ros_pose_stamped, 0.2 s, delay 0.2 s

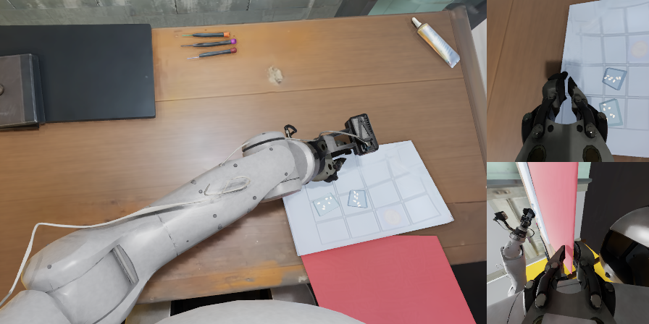R -50 -279 5, 86 0 -51, -51 0 -86, 14. L 328 -253 28, 16 -71 -68, -98 -22 -1, 0. Camera 188 17 788, 19 -9 -98, -8 -99 8
right_pose: {position: {x: -0.0497, y: -0.2795, z: 0.0049}, orientation: {x: -0.615, y: 0.615, z: -0.348, w: 0.349}}
right_gripper: {position: 0.0145}
left_pose: {position: {x: 0.3281, y: -0.2534, z: 0.0281}, orientation: {x: 0.715, y: -0.575, z: 0.312, w: 0.246}}
left_gripper: {position: 0.0000}

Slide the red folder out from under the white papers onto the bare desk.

right_pose: {position: {x: -0.0785, y: -0.2797, z: 0.0037}, orientation: {x: -0.626, y: 0.625, z: -0.328, w: 0.331}}
right_gripper: {position: 0.0000}
left_pose: {position: {x: 0.3277, y: -0.2475, z: 0.0213}, orientation: {x: 0.719, y: -0.575, z: 0.306, w: 0.240}}
